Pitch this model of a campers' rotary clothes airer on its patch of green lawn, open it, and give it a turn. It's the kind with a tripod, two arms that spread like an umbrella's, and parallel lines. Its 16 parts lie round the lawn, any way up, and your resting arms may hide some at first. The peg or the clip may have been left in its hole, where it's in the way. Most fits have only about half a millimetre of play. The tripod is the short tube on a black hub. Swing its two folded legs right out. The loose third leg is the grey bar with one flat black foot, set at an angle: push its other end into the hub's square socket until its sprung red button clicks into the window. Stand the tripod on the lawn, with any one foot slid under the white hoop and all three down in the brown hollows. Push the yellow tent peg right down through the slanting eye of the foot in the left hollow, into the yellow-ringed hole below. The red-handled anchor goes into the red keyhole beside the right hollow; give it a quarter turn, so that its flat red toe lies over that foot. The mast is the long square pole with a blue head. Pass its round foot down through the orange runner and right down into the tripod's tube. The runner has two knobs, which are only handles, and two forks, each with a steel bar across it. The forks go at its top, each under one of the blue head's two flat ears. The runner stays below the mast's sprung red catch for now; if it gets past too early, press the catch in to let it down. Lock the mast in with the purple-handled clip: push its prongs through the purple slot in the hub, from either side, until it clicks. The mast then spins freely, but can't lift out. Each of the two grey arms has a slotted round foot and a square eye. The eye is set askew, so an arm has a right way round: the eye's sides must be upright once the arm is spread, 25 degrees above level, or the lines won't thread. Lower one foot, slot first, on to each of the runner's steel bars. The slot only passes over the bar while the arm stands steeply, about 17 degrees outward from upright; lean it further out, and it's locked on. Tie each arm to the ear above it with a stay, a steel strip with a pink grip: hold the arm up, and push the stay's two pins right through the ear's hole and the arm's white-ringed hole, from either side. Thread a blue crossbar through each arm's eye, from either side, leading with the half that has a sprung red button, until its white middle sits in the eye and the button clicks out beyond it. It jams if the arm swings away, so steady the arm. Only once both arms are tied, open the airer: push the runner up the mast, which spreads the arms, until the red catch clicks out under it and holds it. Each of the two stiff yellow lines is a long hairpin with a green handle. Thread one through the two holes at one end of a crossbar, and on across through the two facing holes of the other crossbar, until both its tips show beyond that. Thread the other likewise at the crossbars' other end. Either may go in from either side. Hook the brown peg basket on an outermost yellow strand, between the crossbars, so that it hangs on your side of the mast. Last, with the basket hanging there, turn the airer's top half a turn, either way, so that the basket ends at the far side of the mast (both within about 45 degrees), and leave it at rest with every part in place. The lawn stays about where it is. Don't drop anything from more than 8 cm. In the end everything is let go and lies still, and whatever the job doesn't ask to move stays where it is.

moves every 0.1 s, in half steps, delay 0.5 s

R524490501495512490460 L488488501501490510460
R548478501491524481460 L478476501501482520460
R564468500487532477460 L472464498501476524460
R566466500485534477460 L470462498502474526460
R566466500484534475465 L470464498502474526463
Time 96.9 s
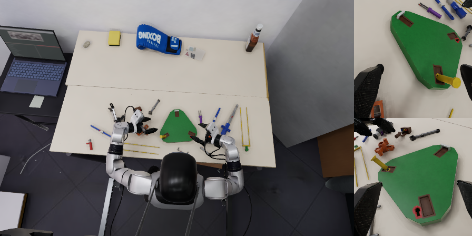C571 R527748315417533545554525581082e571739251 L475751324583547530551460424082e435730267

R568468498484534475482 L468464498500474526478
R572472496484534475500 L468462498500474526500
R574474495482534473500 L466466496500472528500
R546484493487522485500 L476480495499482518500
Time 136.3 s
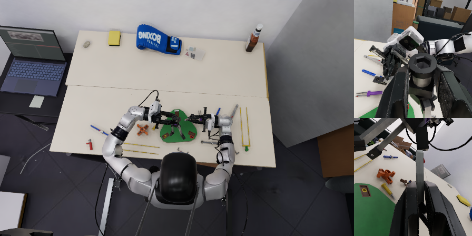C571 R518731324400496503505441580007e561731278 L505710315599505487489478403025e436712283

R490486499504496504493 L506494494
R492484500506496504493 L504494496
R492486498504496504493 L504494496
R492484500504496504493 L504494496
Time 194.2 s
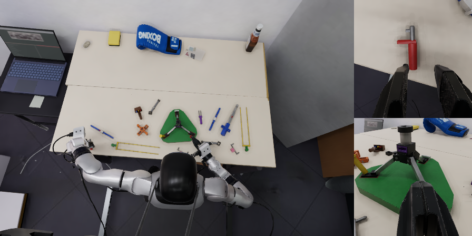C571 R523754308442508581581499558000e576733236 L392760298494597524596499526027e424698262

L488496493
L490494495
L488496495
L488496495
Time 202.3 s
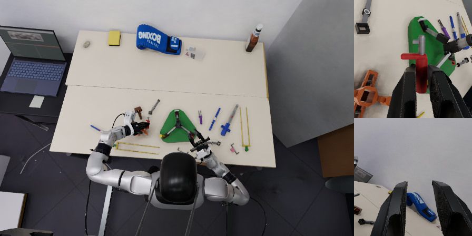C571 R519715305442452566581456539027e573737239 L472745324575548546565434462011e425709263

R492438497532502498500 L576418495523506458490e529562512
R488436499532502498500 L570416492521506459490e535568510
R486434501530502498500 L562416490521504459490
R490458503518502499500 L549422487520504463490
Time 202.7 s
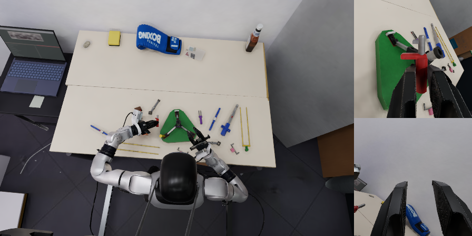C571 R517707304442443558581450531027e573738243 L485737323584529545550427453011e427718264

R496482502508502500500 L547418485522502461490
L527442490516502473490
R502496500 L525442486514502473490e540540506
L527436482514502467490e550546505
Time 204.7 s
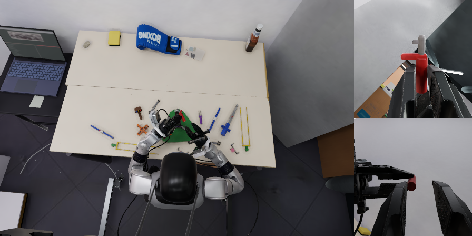C571 R515693304442431544580443518027e571739252 L509689313568437537477434429011e457746267

L507494490
L507494490
L507494490
L507494490
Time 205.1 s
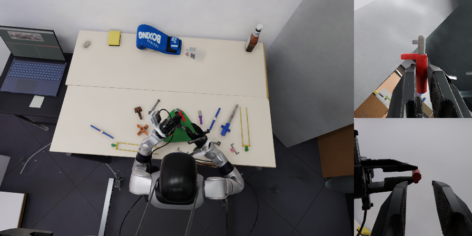C571 R515693304442431544580443518027e571739252 L509686313564433536473436428011e460747266

L507494490
L507494490
L507494490
L505496492
L504498494
L502498496
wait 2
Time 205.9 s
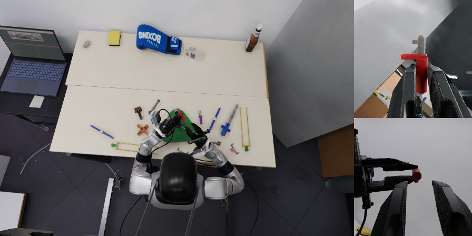C571 R515693304442431544580443518027e571739252 L509686312565432535473437427011e460747267

hold
R483482513
R468466526
R466466526
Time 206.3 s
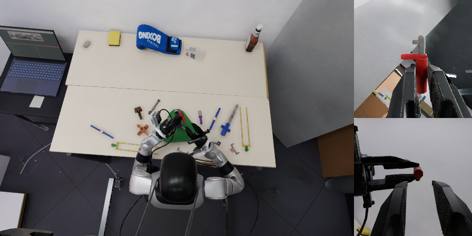C571 R515693304442431544580443518027e570740254 L509686311565432534473437427011e460747267

R473480522494498500500
R487492511494498500472
R492498504496498500472
R498500500498498500487 L504502500
R498500500498498500489
R498500500498498500489
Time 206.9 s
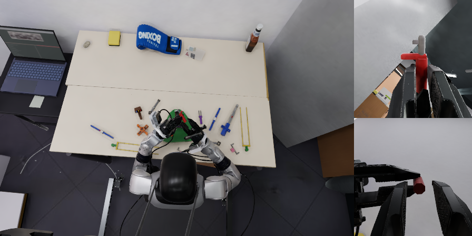C571 R510687308442431543580443517027e567740259 L509686311565432535473437427011e460747267

R498502500498498500489
hold
hold
hold
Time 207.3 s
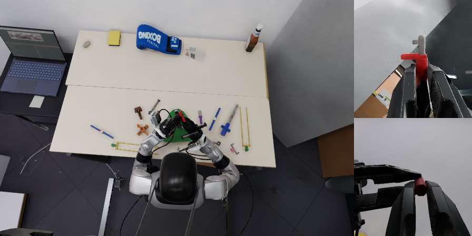C571 R509687309442431543581444518012e567740261 L509685312564432535473437427011e461747267

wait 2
L500502500500500500514
L500502500498500500513
L498500500498500500510
L494498502
L494498502
L492496502
L492496502
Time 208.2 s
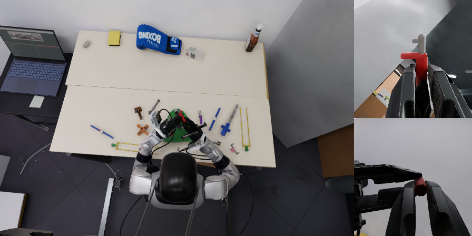C571 R509687309441432543580443519012e567740261 L510686311566432533473437427022e461747267

L484506499
L478512495
L473514492
L480504495
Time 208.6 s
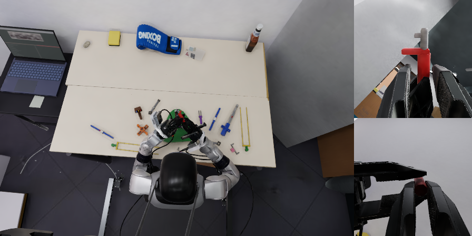C571 R509687309441432543580444519012e567740261 L510686311566433534473437427023e460747266

L482502495
L482502497
L480506497e505506482
L480506497e507506482
L480508497
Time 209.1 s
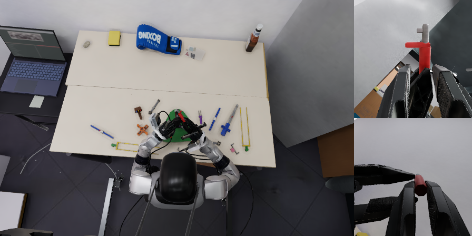C571 R509687309442431543580444519011e567740261 L508689310567434534473436428023e459747264

L484506499
L488502501
L490498501
L490498503
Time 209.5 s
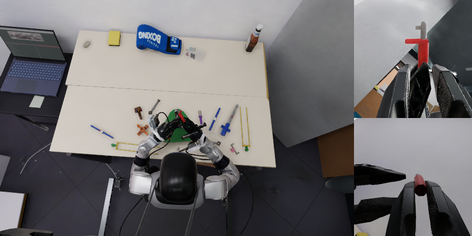C571 R509687309442431543580444519011e567740261 L506690309566433534472437428023e458748262

L490498503
L492498502
L492498502
L492498502
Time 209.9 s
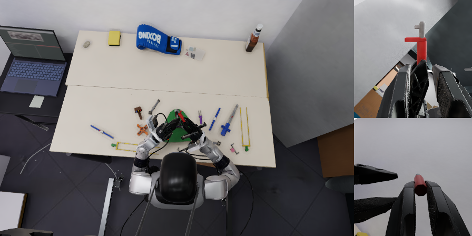C571 R509687309442431543580444519011e567740261 L505691308566433534472437428023e459748260

L492498502
L492496502
L492496502
L492496502
L492498502
L492498502
R493478520488502497490 L486512497504496504477
R489458543476502493490 L477526491507494510477
R489454547472500494490 L479530491507494512489
R489468555461500492490 L483526491511494515500
R488474563455502489490 L487526491513494519500
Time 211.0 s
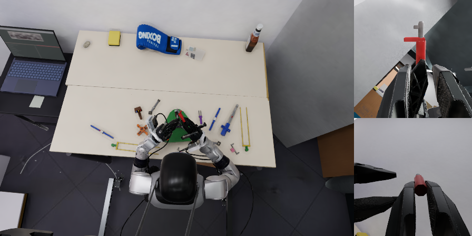C571 R509687309442431543580444519012e566739263 L505692308566433534473437428023e458748259

R486488565451502487490 L488530495514492525500
R486508565451502485490 L490528497514492525500
R488534561451502483490 L492526497514492525500
R490548559451502481490 L492526497513490523500
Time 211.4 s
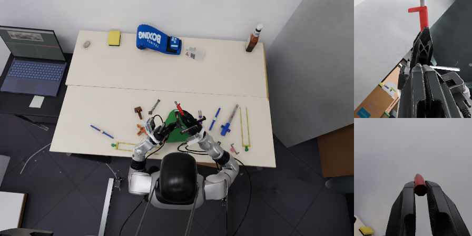C571 R507679316439440553578443526012e565734271 L503696306570436532478438424000e454748256

R491560551451502481490 L492528497515490523500
R491564545453502481490 L494530496516492525500
R494566534455502481490 L494536496516492525500
R496566528457502479490 L494540496516492525500
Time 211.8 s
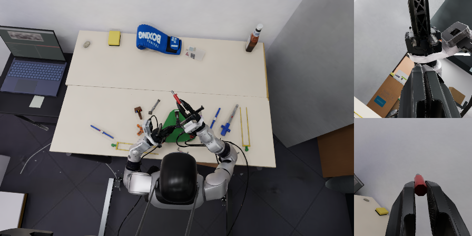C571 R504678326435462566573445541012e562727281 L502702305579446529490442419000e450746255

R499566520459502479490 L492544497518490525500
R501566514458502477490 L492544497518490525500
R502568506458500477490 L492548497518492525500
R504568502456500475490 L494550496518492525500
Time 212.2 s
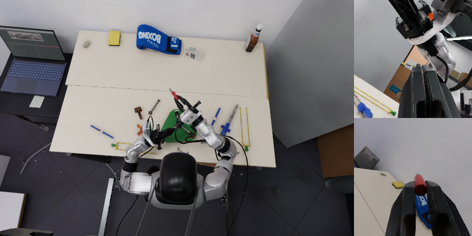C571 R502688333432490573567450555012e561721285 L502708303585456527501448414000e447745253

R510564497458500475490 L494556498516492527500
R514562493458502475490 L494558498516490527500
R517558485458500475490 L492560498518492527500
R521556483458500475490e504460506 L492562497518492525500
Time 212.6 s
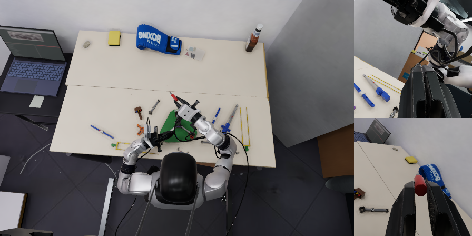C571 R502699335433517572560455566012e560717287 L501716302590467527511457410000e445744249

R524552474460500472490e508456503 L492564497518492525500
R526548470460500472490 L494564496518492527500
R528550464460500472490 L494564496518492527500
R534550464460500472490 L494566496518492527500
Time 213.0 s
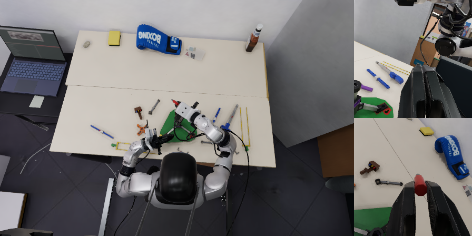C571 R503709334438544565554464576012e559712289 L501727301594480528520468408000e444743246

R533560458458500475490 L494568496518492525500
R533564456458500475490 L494570494518494525500
R533568456462500476490 L494566494515494523500
R533568458469500478490 L494560494513494521500
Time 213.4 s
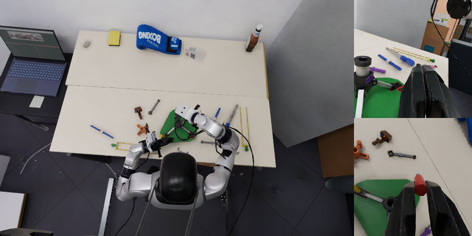C571 R508717329447567552548473584012e560704290 L500738300595492530528480406000e445743242

R526556466475500484490 L496544494511496517500
R524556470479500485490 L496524496507498510500
R522558473481500487490 L496508498
R520556475483500489490e510500493
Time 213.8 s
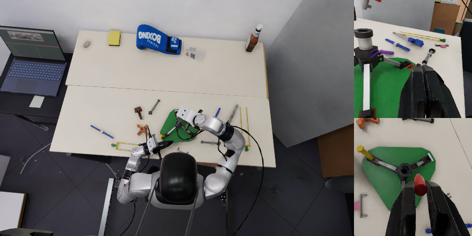C571 R514728321460585534544485589012e563699288 L500750299594504533533493406000e446744240

R517544481487502491490e510490493 Le508502494
R511536487490502493490 Le508502494
R503530490492500497490 L496498500
R504522496 L494500500
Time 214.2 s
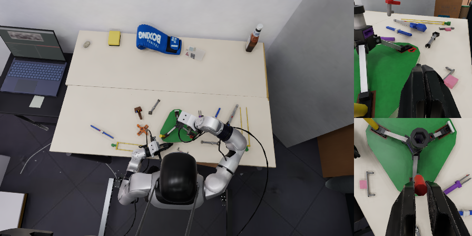C571 R519739315469593521542494591012e564699287 L500756299594509534534499406000e447744238

R502520500498500500490 L494498500
R502516502e504484496 L496498500
R504512504500502498490e502478496 L496498500
R502512500 L496498500
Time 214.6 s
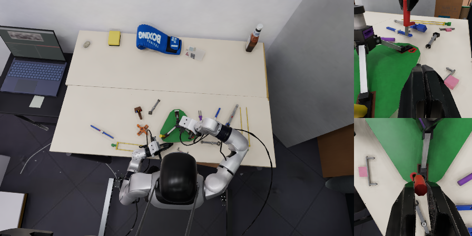C571 R522747312475596514542498591011e565699287 L500756299594509534534499406000e448744238

R500516496496502500490 L496498500
R498510500 L496498500
R498504502 L496498500
R496500504e498490500 L496496500
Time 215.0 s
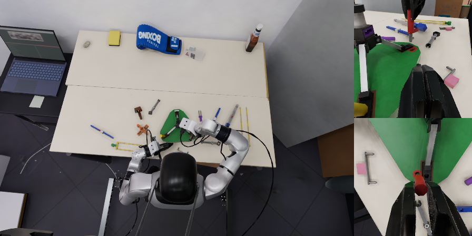C571 R523750312476596514542498591011e566700286 L500756299594509534534499406000e448744238

R496498504e496488500 L498498500
R496496504
R496496502
R496494504
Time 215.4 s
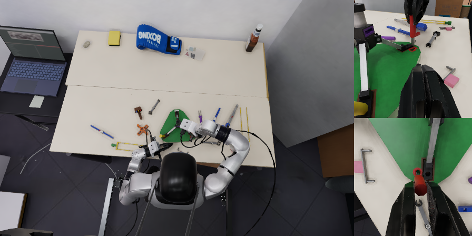C571 R523752311477597512542499591011e566699286 L499756299593509534535499406000e448744238

R498494506
R498494506
R498494506
R498494506
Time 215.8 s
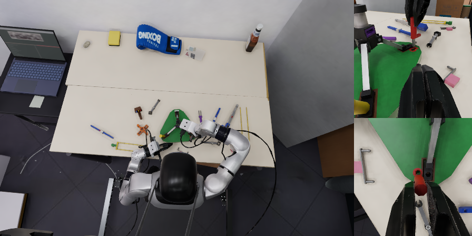C571 R523753310477597511542499591011e566698286 L499756299593509535535499406000e448744238

R498494508
R496494506
R498494508
R498494508
R496494506
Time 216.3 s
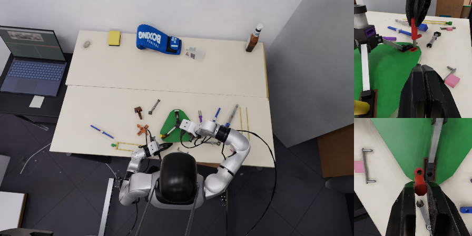C571 R523753310477597511542500591011e566698286 L499756299593509535535499406000e448744238

R498494508
R498494508
R497494508
R498494508
R498494508
R497496508
R497498512
R497498512
R499498512
R499496510
R499496510
R498496508
R498496508
R498496508
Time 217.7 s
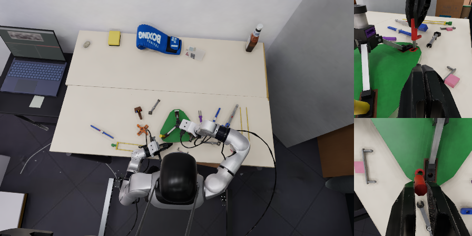C571 R523753310477597511542500591011e566698286 L499756299593509535535499406000e448744238

R498496508
R498496508
R498496508
R498496508
R498496508
R498496508
R498496506
R498496508
R498496506
R498496506
R498496506
R498496506
R498496506
R498496506
R498498506
R500500506
R500500506
R500500504
R502500506
R500498504
R500498504
R502498504
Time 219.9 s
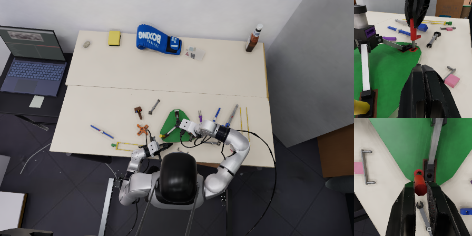C571 R523753311476597511542500591011e566698286 L499756299593509535535499406000e448744238

R500498504
R500498504
R500498504
R500498504
R500498506
R500498504
R500498504
R500504504
R500508502
R500510502
R498510504
R500508504
R500512504
R500512504
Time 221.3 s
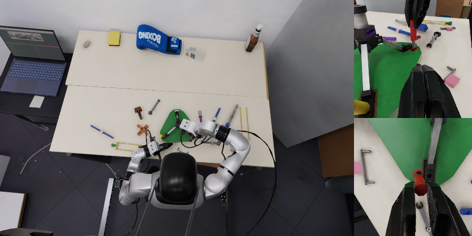C571 R523754310476597511542500591011e566698286 L499756299593509535535499406000e448744238

R500510504
R502510502
R500504500
hold
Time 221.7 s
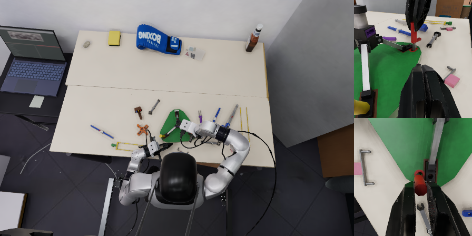C571 R523755310476596511542500591011e566699286 L499756299593509535535499406000e448744238

hold
R500508500
R500514500
R500516498
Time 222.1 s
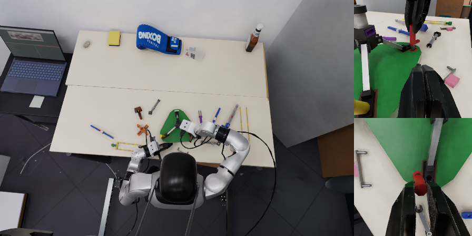C571 R523756311476596512542499591011e566700286 L499756299593509535535499406000e448744238

R500514498
R500510500
R500506500
hold
R500504498
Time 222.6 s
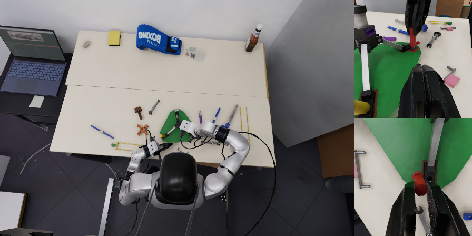C571 R523758311476596513543499590011e566701286 L499756299593509535535499406000e448744238

R500504498
hold
hold
R500504498
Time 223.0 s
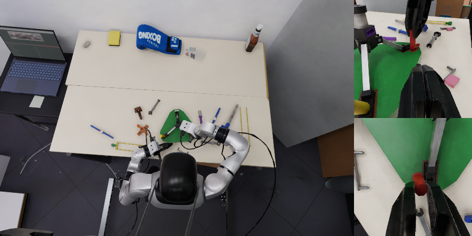C571 R523759311476596513542499591011e566701286 L499756299593509535535499406000e448744238

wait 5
R500502498498482498490
R498502498498466498490
R498502498498456498490
R498502498500452500490
R498502498500452500490
R498502498500450500490
R498502498500450500490
R496502498500450502490
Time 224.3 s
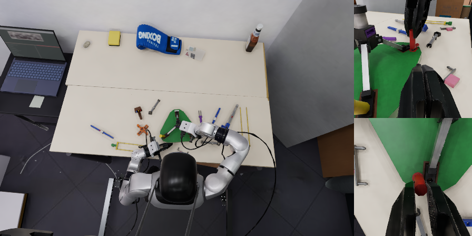C571 R523759311475596508529500596011e566700286 L499756299593509535535499406000e448744238

R496502498500452502490
R496502496500450502490
R494502496500450502490
R494500496500450502490
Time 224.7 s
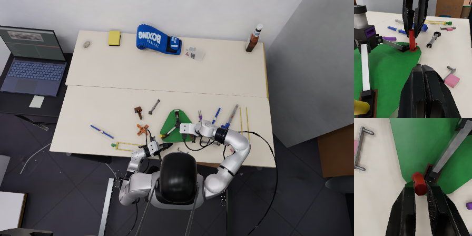C571 R523759311474597500500500600011e566697286 L499756299593509535535499406000e448744238

R496500496500450500490
R496500496500450500490
R494500496500450502490
R494500496500450502490
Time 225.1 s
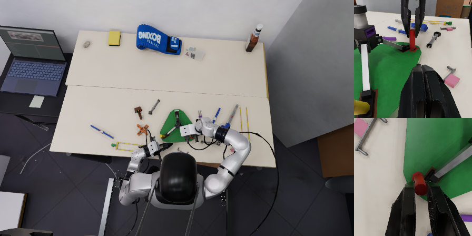C571 R523759311474596493473500596011e566697286 L499756299593509535535499406000e448744238

R496500496500450502490
R496500496500450502490e491518509
R496500494498452502490e489518509
R496500496500452502490
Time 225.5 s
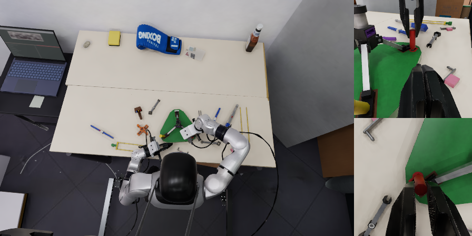C571 R523759310478596486447500584011e565697287 L499756299593509535535499406000e448744238

R496500494498452502490
R496500494498450502490
R496500494498468502490
R496500494498484504490
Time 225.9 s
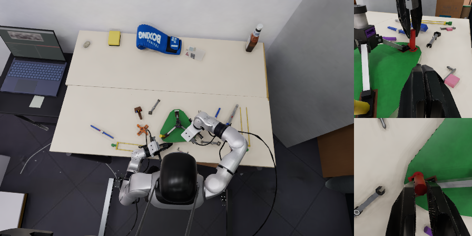C571 R523759310483596480425500566011e563699288 L499756299593509535535499406000e448744238

R494500492498494504490
R492500495
R492500495
R494500494
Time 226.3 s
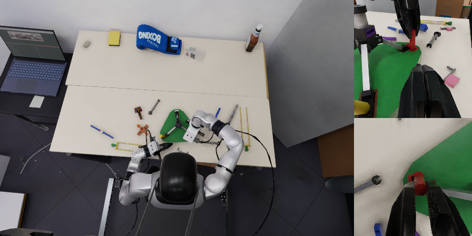C571 R523759310489597476410501544011e560701290 L499756299593509535535499406000e448744238

R494500494
R492500495
R492500495
R494500494
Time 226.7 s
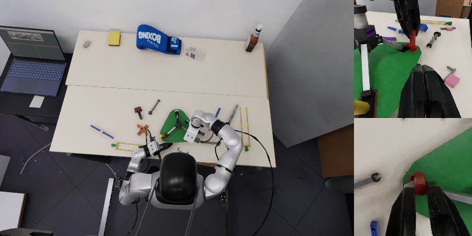C571 R523759310490597476409501542011e560701290 L499756299593509535535499406000e448744238

R494500494
R492500495
R492500495
R496500496498498504514
R500500500498498504514
R502474508498500504510
R505444518
R501448516
R497470510
R494486506
R495486508e496486500
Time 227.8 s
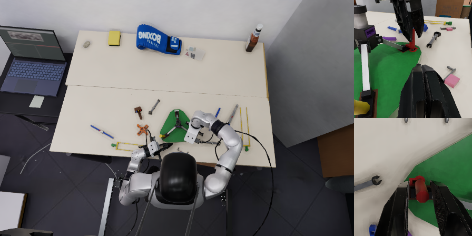C571 R524759309490596474408501540024e560701290 L499756299593509535535499406000e448744238

R497488508
R496490506
R496492504
R496490504
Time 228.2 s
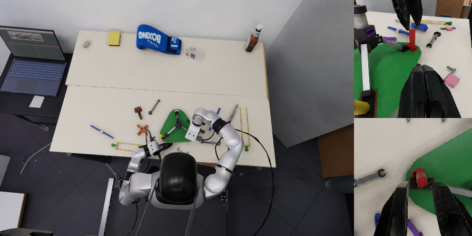C571 R524754310489596474409501540024e560699290 L499756299593509535535499406000e448744238

R494490506
R494490506
R496490506
R496490506
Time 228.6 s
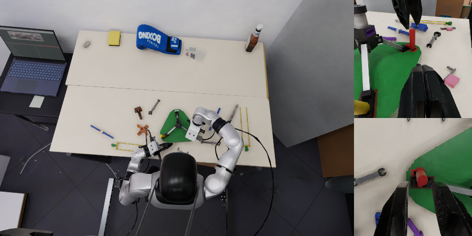C571 R525754311489596474409501540024e559698290 L499756299593509535535499406000e447744237

R496490506
R496490506
R496490506
R496490506 L473498488493492508530
R496492504 L446498473485486517530
R496494502 L440492474485486519522
L437492488485484519505
L428498494483482523500
L440500498485484519500
L436502508487482521500
L429508516485480523500
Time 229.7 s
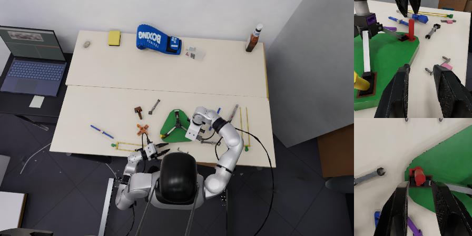C571 R524753311488596474409500541024e559698290 L492757294590520538540495408029e444740232

L437510516485482521500
L435508520485480521500
L425508525485480523500
L429508524487482521500
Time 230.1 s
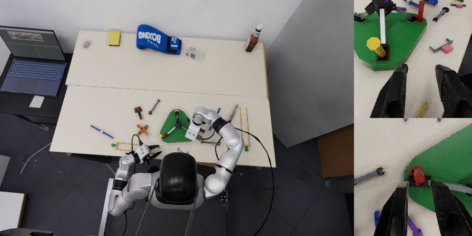C571 R524753311488596475409499541024e559698290 L482757294583534544549493413030e439734228

L426504529489480521500
L420500533489478521500
L420498535489480523500
L436498528493484516500
